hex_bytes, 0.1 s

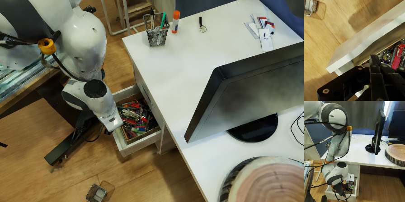R -179 869 313, 1 100 -2, 17 2 98, 0. Camera 662, 0 89 46, 100 0 0

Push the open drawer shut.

84C76D8707E78007ABFEE
